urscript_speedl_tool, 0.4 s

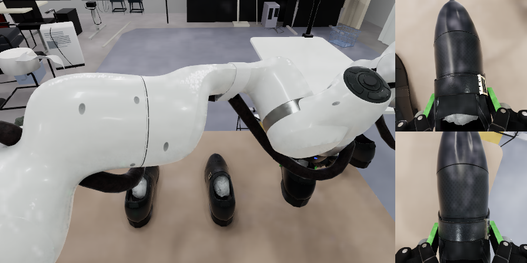R 511 542 636, -5 99 13, 95 1 31, 75. L 267 475 444, 9 91 40, 98 0 -22, 75. Camera 628, 0 63 78, 100 0 0

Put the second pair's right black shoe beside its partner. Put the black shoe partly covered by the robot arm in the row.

speedl(in_tool([-0.013, -0.069, 0.000, -0.01, 0.00, 0.06]), a=5) # right
rq_move(90) # right
speedl(in_tool([-0.010, -0.070, -0.003, 0.03, 0.00, -0.06]), a=5) # left
rq_move(90) # left
